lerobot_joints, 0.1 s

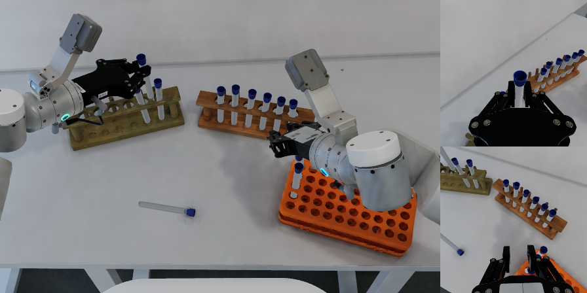R joints 66 47 -67 -116 105 39 -48, 505 -72 206, 68 34 -65, 45 -89 1, 25. L joints -42 36 22 -80 -29 32 -40, 632 166 224, 68 -67 -30, -70 -71 0, 12. Camera 24 7 878, 56 3 -83, 1 -100 -3
{"right_j1.pos": 66.4, "right_j2.pos": 47.5, "right_j3.pos": -67.4, "right_j4.pos": -115.6, "right_j5.pos": 104.8, "right_j6.pos": 39.5, "right_j7.pos": -48.2, "right_grip.pos": 35, "left_j1.pos": -42.4, "left_j2.pos": 35.8, "left_j3.pos": 22.0, "left_j4.pos": -79.8, "left_j5.pos": -28.9, "left_j6.pos": 31.5, "left_j7.pos": -39.6, "left_grip.pos": 17}

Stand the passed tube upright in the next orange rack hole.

{"right_j1.pos": 69.1, "right_j2.pos": 43.1, "right_j3.pos": -64.6, "right_j4.pos": -114.0, "right_j5.pos": 109.9, "right_j6.pos": 42.3, "right_j7.pos": -53.5, "right_grip.pos": 35, "left_j1.pos": -41.6, "left_j2.pos": 34.7, "left_j3.pos": 23.3, "left_j4.pos": -83.1, "left_j5.pos": -29.0, "left_j6.pos": 32.7, "left_j7.pos": -39.6, "left_grip.pos": 0}
